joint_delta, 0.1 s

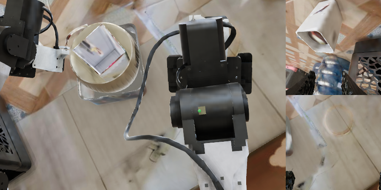R joints 7 88 99 -67 4 5, 374 -193 297, 56 -1 -83, 0 -100 1, 93. L joints -9 116 119 -79 -36 85, 437 261 227, 28 55 -79, -96 10 -28, 34. Camera 146 -198 861, 28 21 -93, 6 -98 -20

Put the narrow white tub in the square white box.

R500500500500500500501 L552534519516474435500
